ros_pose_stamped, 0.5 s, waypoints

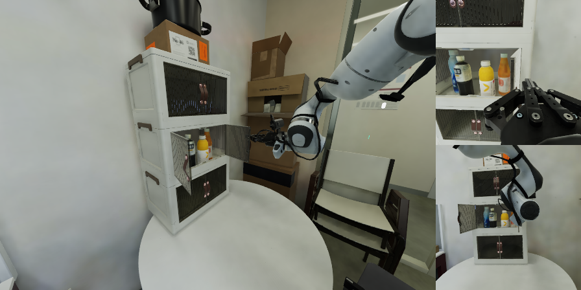R 722 -207 461, 95 30 0, 30 -95 1, 0. Camera 164 339 612, 82 -51 -25, -53 -85 -1
pose: {position: {x: 0.7217, y: -0.2072, z: 0.4606}, orientation: {x: -0.700, y: -0.110, z: -0.698, w: 0.105}}
gripper: {position: 0.0000}

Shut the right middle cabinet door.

pose: {position: {x: 0.7632, y: -0.0550, z: 0.4711}, orientation: {x: -0.694, y: -0.133, z: -0.695, w: 0.133}}
